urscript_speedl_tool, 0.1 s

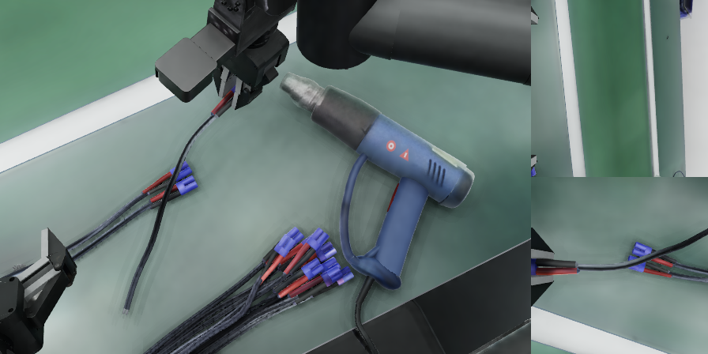R -38 778 308, -17 97 -19, -74 0 67, 16. L -258 623 89, -25 58 77, 95 -1 31, 107. Camera 845, 0 97 25, 100 0 0

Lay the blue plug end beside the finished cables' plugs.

speedl(in_tool([0.129, -0.058, -0.001, -0.23, 0.14, 0.62]), a=5) # right
rq_move(255) # right
speedl(in_tool([0.000, 0.000, 0.000, 0.00, 0.00, 0.00]), a=5) # left
rq_move(0) # left
